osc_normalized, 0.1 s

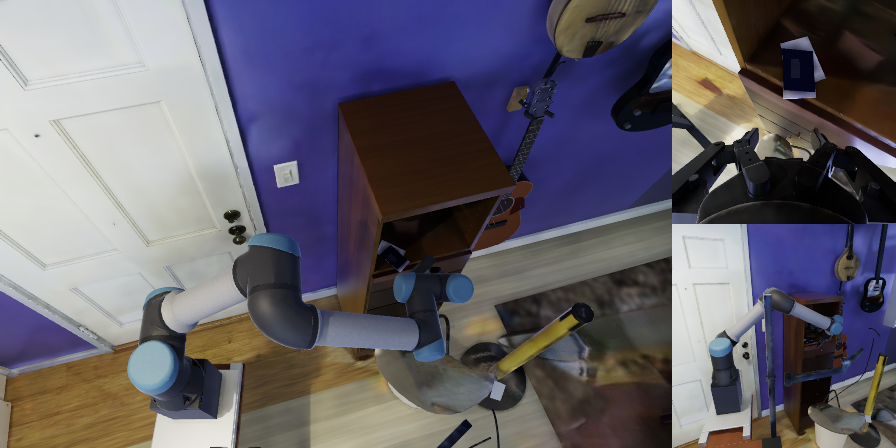R 707 296 28, -23 43 -87, 76 64 12, 71. Camera 446 -258 1325, 1 51 -86, 100 -1 0

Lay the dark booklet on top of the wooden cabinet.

[-0.001, 0.025, 0.027, -0.011, 0.012, 0.019, -0.68]
